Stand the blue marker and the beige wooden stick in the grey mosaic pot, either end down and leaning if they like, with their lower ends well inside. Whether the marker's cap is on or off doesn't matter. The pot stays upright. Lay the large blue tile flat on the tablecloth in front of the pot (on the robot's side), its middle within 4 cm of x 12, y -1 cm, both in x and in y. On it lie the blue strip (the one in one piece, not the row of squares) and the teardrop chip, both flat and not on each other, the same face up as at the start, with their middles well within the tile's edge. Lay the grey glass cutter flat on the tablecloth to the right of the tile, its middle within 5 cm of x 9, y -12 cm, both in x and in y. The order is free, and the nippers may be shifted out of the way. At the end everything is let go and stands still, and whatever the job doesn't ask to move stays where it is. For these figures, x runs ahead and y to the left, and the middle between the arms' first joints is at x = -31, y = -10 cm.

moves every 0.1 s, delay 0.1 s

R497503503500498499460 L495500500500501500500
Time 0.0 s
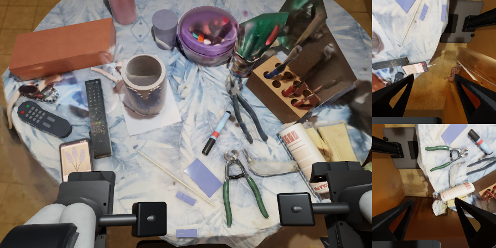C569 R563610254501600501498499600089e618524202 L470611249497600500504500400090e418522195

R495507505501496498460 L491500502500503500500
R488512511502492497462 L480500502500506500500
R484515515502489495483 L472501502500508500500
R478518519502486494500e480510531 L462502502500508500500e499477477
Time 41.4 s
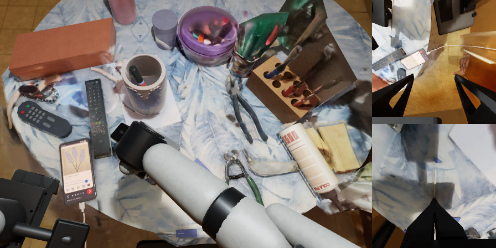C569 R490657282500600502556499583000e532559232 L445613249500600499477499403090e418511181

R503501500
R503501500
R503501500500500499504
R503501500
R502501499
R502501499
R502501500
R502501500
R503502499
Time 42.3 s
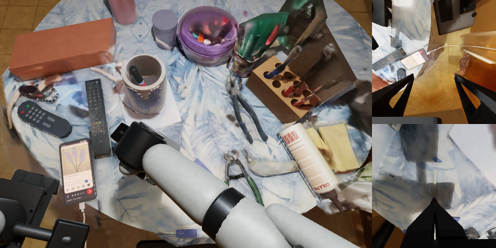C569 R490657282501600502556498583000e532559232 L445613249500600499477499403090e418511181

R502501498
R502501499
R504502499
R502501499
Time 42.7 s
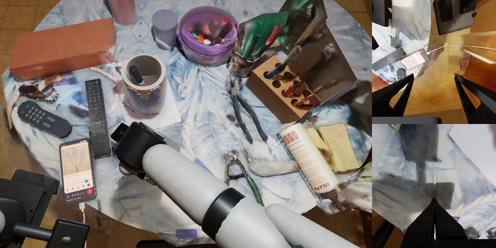C569 R490657282500600502556498583000e532559232 L445613249500600499477499403090e418511181

R502501500
R503501500
R502501499
R502501499499501500518
R502501499500501500518
R503501499500500499513
R504501501
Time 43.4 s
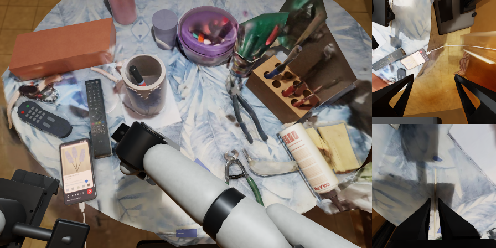C569 R490657281500600501557499582017e532559232 L445613249500600499477499403090e418511181

R501500501
hold
hold
R499501499
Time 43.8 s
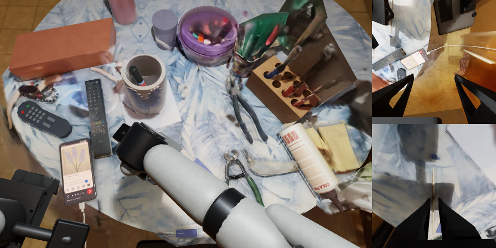C569 R491657282502600502556497582017e532559232 L445613249500600499477499403090e418511181

hold
R500502498
R498502498
R499502499
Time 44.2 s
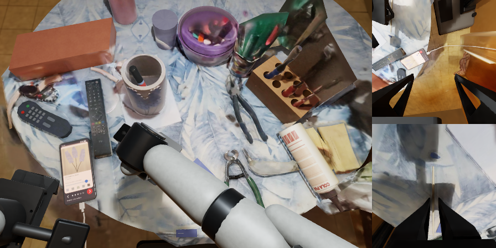C569 R491658281502600502557497582017e532559232 L445613249500600499477499403090e418511181

R499502499
R498502499499500501494e502506499
R499502499499500501494e503506499
R500502498500501501491
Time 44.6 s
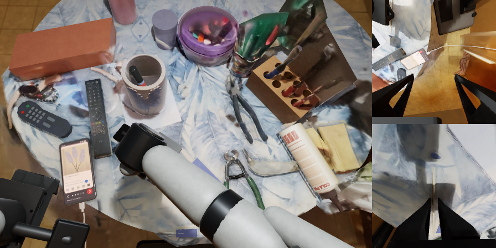C569 R491658281502600501557498582011e532560232 L445613249500600499477499403090e418511181

R502502500500501500493
R503502501500500499495
R502501501
hold
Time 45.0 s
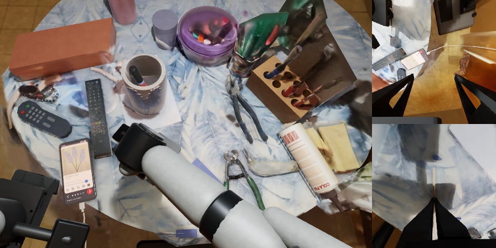C569 R490658281501600501557498582003e532560232 L445613249500600499477499403090e418511181

hold
R502501500500500500504
R502501500
R502501501
R502501501
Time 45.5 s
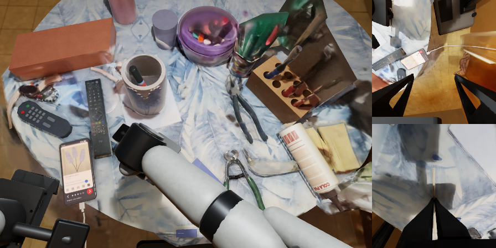C569 R490658281501600501557498582003e532560232 L445613249500600499477499403090e418511181

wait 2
R500497500
R500492500
R501481505502500502500
R502470512504500503500
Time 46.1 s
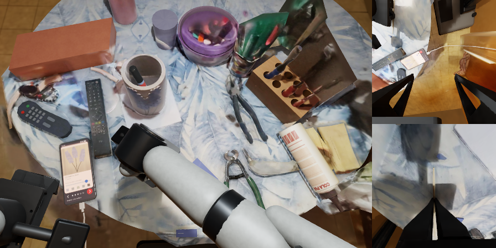C569 R489656280498600500557501582003e536561233 L445613249500600499477499403090e418511181

R503459520507501504500
R503454522508501505500
R499450522509500508500
R499448525510501509500
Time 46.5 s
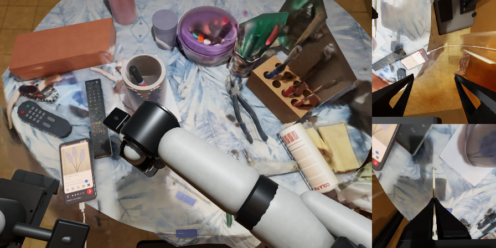C569 R486637287487599510557499582003e548563235 L445613249500600499477499403090e418511181

R500449525510501510500
R499450524510501511500e524490505
R499450525510501511500e522488505
R499447528511501511500
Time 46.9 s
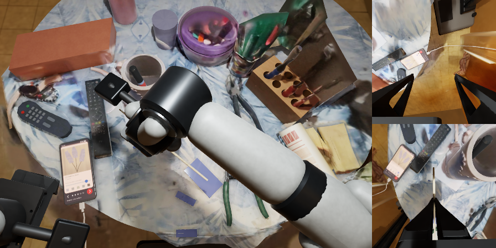C569 R484617295471593521558500581003e557561236 L445613249500600499477499403090e418511181

R497447528512501512500
R496450526512501514500
R496454525512500514500
R497456525512500514500
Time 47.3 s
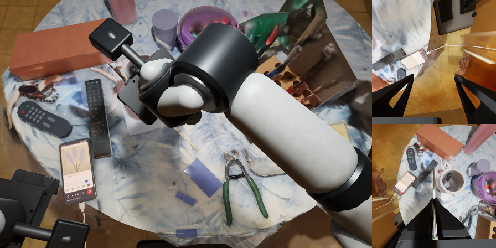C569 R482597307454581537560498580003e563559237 L445613249500600499477499403090e418511181

R498460524512501514500
R498462524512501514500
R499469523512500514500
R499475522511500515500
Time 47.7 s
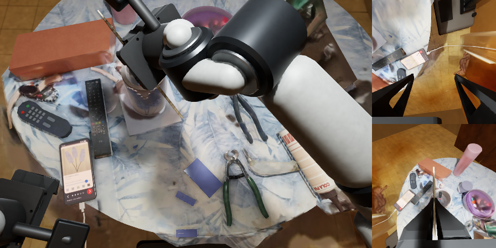C569 R479580317438561549561497579003e568559237 L445613249500600499477499403090e418511181

R501482522511501514500
R500485521511501514500
R500490518510501513500
R501495516507501511500
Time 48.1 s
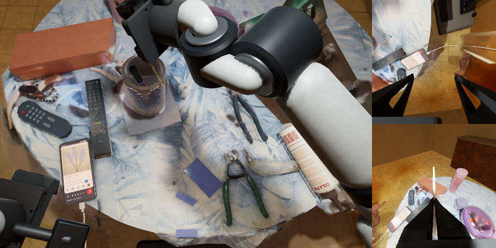C569 R479572326428537558562497578003e569563235 L445613249500600499477499403090e418511181

R500498512506500509500
R498497506504500505500
R497497504503500505500
R498495506504500505500
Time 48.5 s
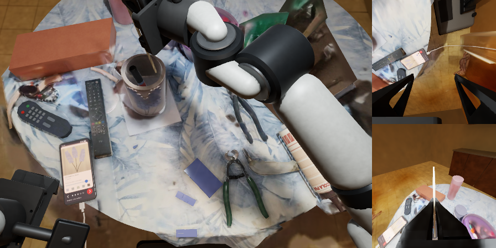C569 R479571330425526561563498578003e569566234 L445613249500600499477499403090e418511181

R500498506503500505500
R499499505502500504500
R498498504503500504500
R498497504503500504500
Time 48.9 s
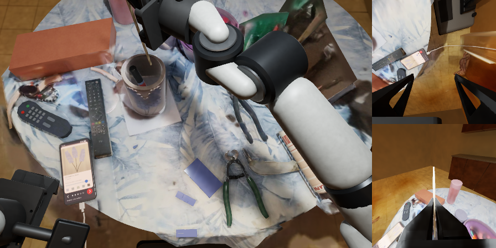C569 R479570333424519562563499578003e568568233 L445613249500600499477499403090e418511181

R499498505502500504500
R499499503502500503500
R498499500
R498499499
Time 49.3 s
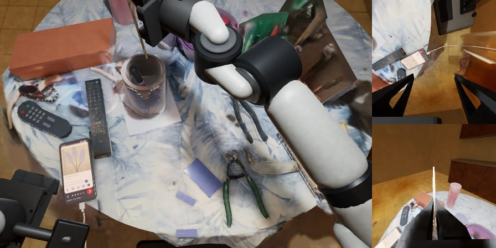C569 R479570334423514563563499577003e567569233 L445613249500600499477499403090e418511181

R498499499
R498499499
hold
hold
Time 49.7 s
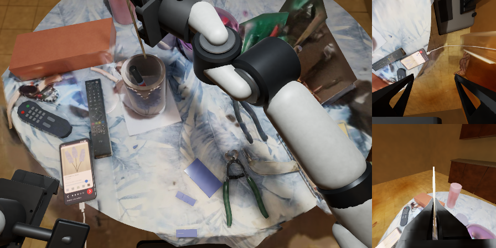C569 R479569334423514563563499578003e566569233 L445613249500600499477499403090e418511181

hold
R499505500
R499511500
R501523499
R502533498
R503540497
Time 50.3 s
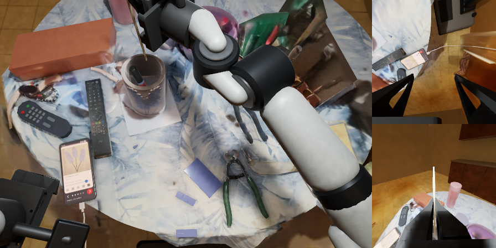C569 R479576335423513563563499577003e566571232 L445613249500600499477499403090e418511181

R503540497
R503532498
R502531498
R501532498
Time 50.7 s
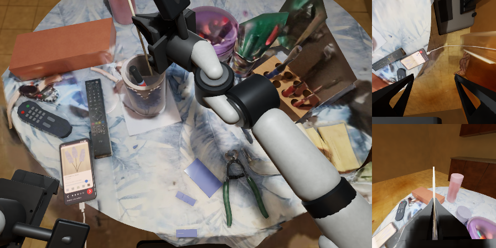C569 R481590334423513563563499577003e565575230 L445613249500600499477499403090e418511181

R502531498
R502526499
R502519501
R501515500
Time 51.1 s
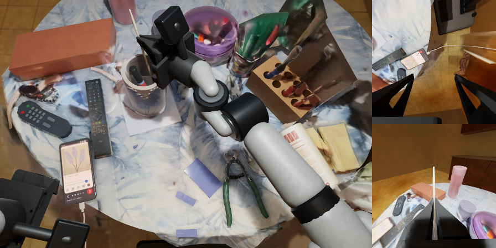C569 R481602334423514562563499578003e562577229 L445613249500600499477499403090e418511181

R501513500
R501508501
R501507501
R500506501500500500500
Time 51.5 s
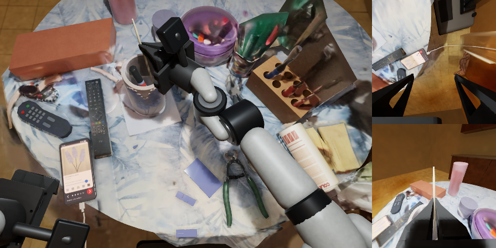C569 R481606334423514562563499578003e560577228 L445613249500600499477499403090e418511181

R501507500
R501506500
R501505501
R501505501
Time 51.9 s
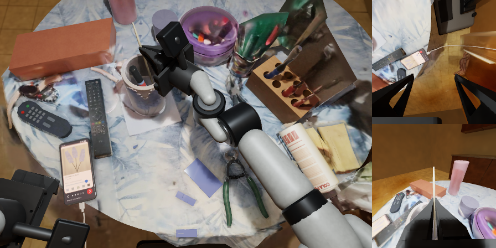C569 R481609334423514562563499578003e559577229 L445613249500600499477499403090e418511181

R501503501
R500503501
R501502501500500500517
R501501500500500500517
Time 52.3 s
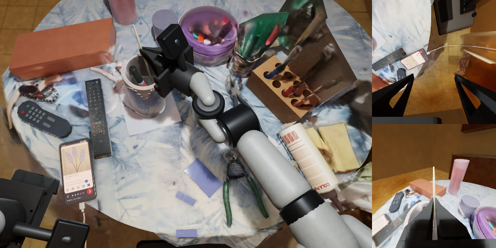C569 R481610334423514562563499578008e558577229 L445613249500600499477499403090e418511181

R501500501500500500511
hold
hold
R502499501
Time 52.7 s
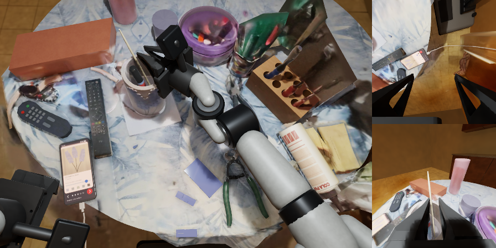C569 R481610334423515562562499578019e558577229 L445613249500600499477499403090e418511181

R502499501
hold
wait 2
R505498497
R509497494
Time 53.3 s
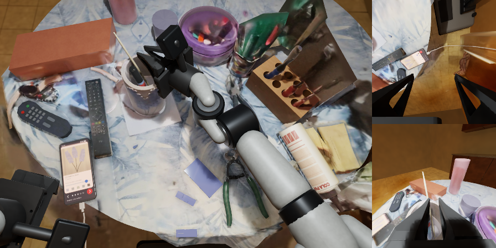C569 R482609333423514562562499578019e560578228 L445613249500600499477499403090e418511181

R518499486499500499500
R526503480498500497500
R532506477497500494500
R534508477495499491500
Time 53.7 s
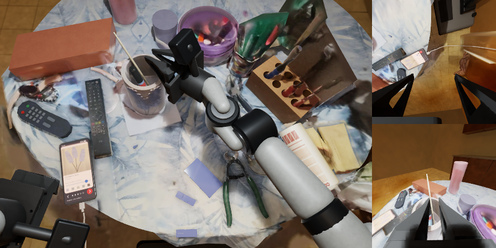C569 R490607327422516560561498579019e571580224 L445613249500600499477499403090e418511181

R527506481496499492500
R527505482496498490500
R528506478494497488500
R525503483496498489500
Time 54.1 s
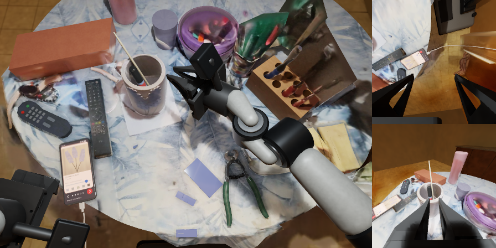C569 R500610317423531555557497582019e586577220 L445613249500600499477499403090e418511181

R527502485496498488500 L505502502500502500478
R527504479494496486500 L509504503500503500478
R524502482496497488500 L509504503500502500490
R526502483496497488500 L516509504499503500500
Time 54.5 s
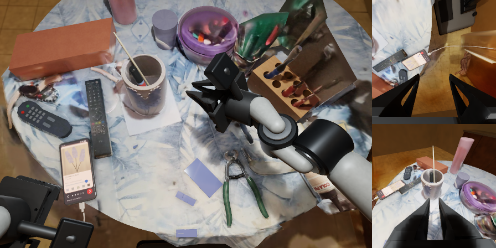C569 R510610311427546551553492584019e597570218 L448613250500600500474500403066e417513183

R527505477494496487500 L522512507499505500500
R524503481495496489500 L523512506499505499500
R524502484495497489500 L523512508500505500500
R524503480494496488500 L526514510500506501500
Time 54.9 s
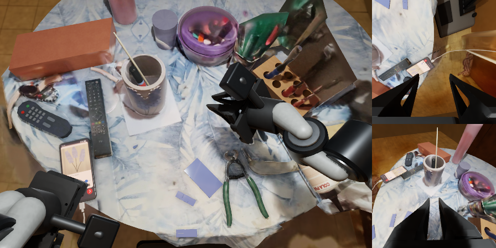C569 R519612303433561543548490587019e605561216 L456617253500600499468499405066e418518189

R524502480495496488500 L531515509500507500500
R526502482495497488500 L532515509500507500500
R525503479494496488500 L530516510500506500500
R524502481495496489500 L530516509499506500500
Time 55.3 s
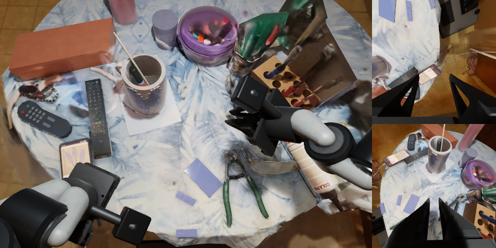C569 R529613295442574534541490591019e610552214 L468623257500600500459500409066e420525198

R526501482495496488500 L531515509499507500500
R527502480495496487500 L532515511500507500500
R526501481496497488500 L531514510500506500500
R526501481495497488500 L531515509500506500500
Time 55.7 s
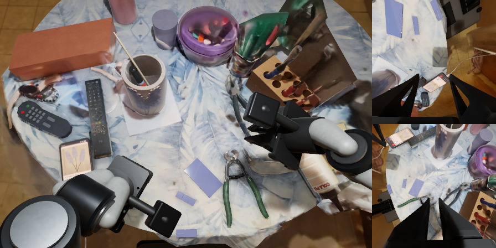C569 R539614287453585526534491593019e613544212 L480629261500600499450499413066e424533207

R527502480495496487500 L532515510500507500500
R525501482496496488500 L531515509500506500500
R525500482495497488500 L533514509500507499500
R527501481495497488500 L534515509499507499500
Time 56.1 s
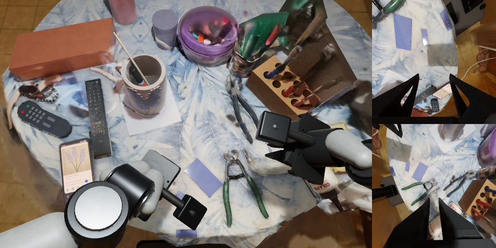C569 R550616278469594515527493596019e615536210 L493636267499600500442499418066e432542216

R525500482496496488500 L532514509499507500500
R526500482495497488500 L534514508500507500500
R525500482495497488500 L533514508500507499500
R524499484496497489500 L531513508499507499500
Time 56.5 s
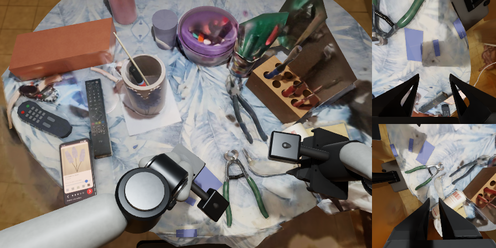C569 R558617271482598508521496598019e616531208 L504641270499600500436500423066e439548221

R515499490498498493500 L520509505499504500500
R512498492498498494500 L517507503500503500500
R513500490498498494500 L515507503500504500500
R513500490498499494500 L515507503500504500500
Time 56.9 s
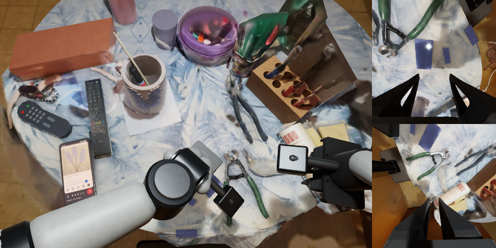C569 R564617267491600504518498598019e616528207 L510644273499600500432499427066e445553225

R511499493498499495500 L514505503500503499500
R508499495498499496500 L511505503
R507499496499499497500 L507504502500502500500
R506500496 L506503501
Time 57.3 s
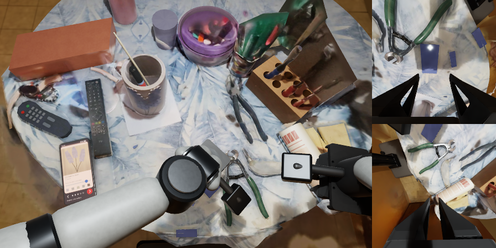C569 R567617265496600502516499599019e616526206 L514646274500600500430500429066e448555226

R506500496499500498500 L506503501
R506500496499500497500 L506503500499501500500
R505499497 L506503500
R505499497500499497500 L506503501500502500500
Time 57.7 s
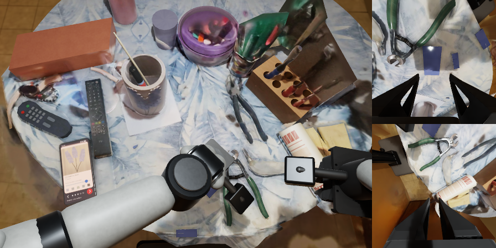C569 R569617264498600501516500599019e616525206 L516646275500600500429500430066e450556227

R504499497 L504503501
R502499498 L502502500
hold
R502500499
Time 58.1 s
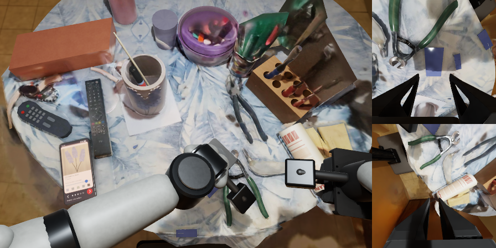C569 R570618263500600501515499599019e616525206 L517647275500600500428500431066e451556227

R502500499
R502500499
hold
R502500499
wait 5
L500503500
L501506500
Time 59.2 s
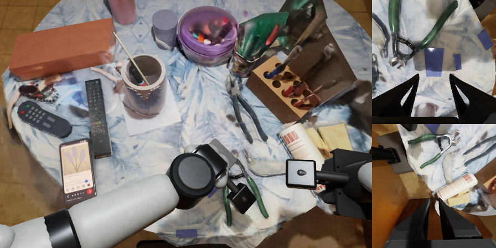C569 R570617263500600501515499599019e616524206 L517647275499600500428499431066e452557227

L502512499
L503516499
L503511499
L503509499
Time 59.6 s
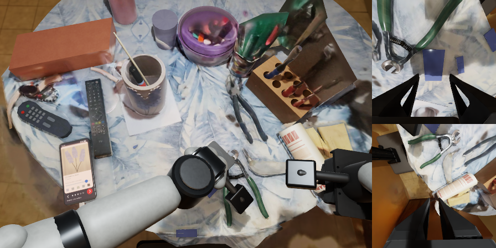C569 R570617263501600501515499599019e616524206 L518653275499600499428499431066e453560227

L503509501
L502510499
L502506499
L502505500
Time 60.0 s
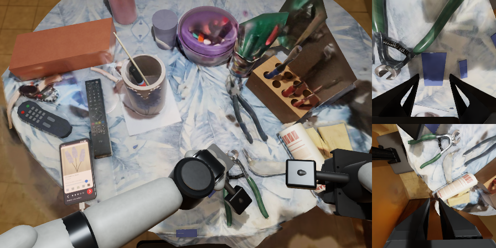C569 R570617263501600501515499599019e616524206 L518656274499600499428499431066e455561227

L502505501
L502504500
L502503501
L502504501
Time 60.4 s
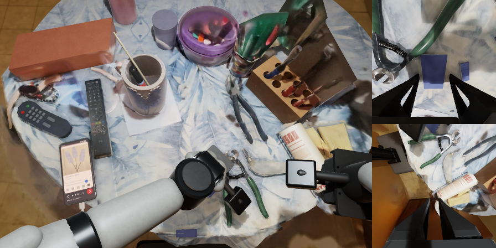C569 R570617263501600501515499599019e616524206 L518658274499600499428499431066e455562227

L501504501
L501503500
L501504500
L501504500
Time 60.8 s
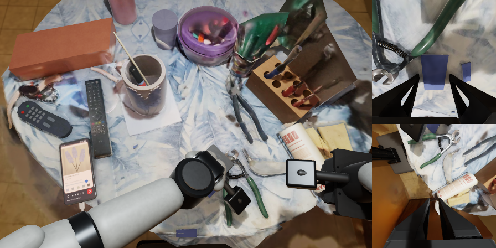C569 R570617263501600501515499599019e616524206 L518658275499600499428499431066e456563227

L501504500
L501504500
L501504500
L501504500
L501504499
L501504500
L501504500
L501504500
L501504500
L501504500
L501504500
L501504499
L501504500
L501504500500500500494
L501504500500500500494
L500504499500500500488
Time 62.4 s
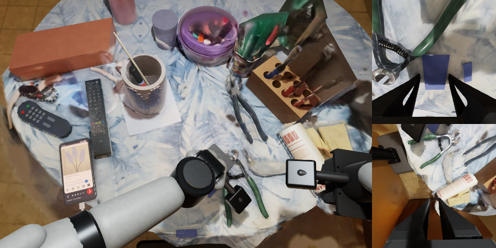C569 R570617263501600501515499599019e616524206 L519658275499600499428499431056e456563227

L499504498500500500488
L498503497500500500488
L498503497500500500488
L499502497500500500494
